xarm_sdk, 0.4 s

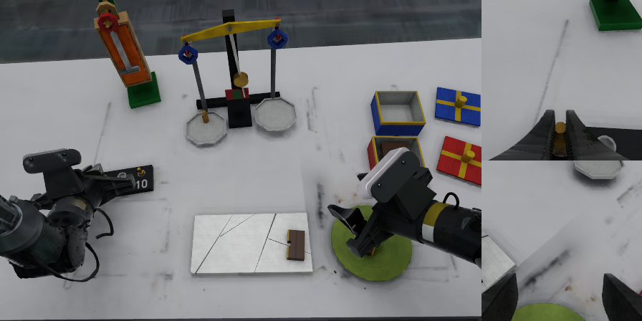R 245 -151 71, 60 48 -64, 66 -75 6, 66. L 333 295 46, 84 15 -53, 18 -98 1, 8. Camera 17 -2 569, 52 5 -85, -2 -100 -7
right.set_servo_cartesian([245.3, -150.9, 70.7, 174.7, -50.0, 45.6])
right.set_gripper_position(581)
left.set_servo_cartesian([332.7, 295.1, 45.5, 179.3, -58.1, 10.8])
left.set_gripper_position(73)

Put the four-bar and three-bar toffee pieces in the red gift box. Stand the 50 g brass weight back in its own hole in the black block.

right.set_servo_cartesian([208.1, -116.3, 62.3, 176.8, -51.1, 64.5])
right.set_gripper_position(588)
left.set_gripper_position(0)
